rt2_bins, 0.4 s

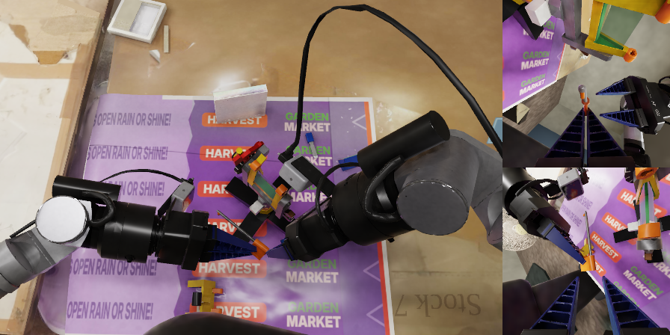R 265 -23 214, -21 59 -78, 67 -49 -55, 38. L 255 20 190, 15 -95 -26, 43 -17 89, 6. Camera 153 -4 862, 34 7 -94, 21 -98 0

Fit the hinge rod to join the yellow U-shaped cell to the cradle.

0 125 115 109 166 148 91 162 129 125 113 134 176 140 255
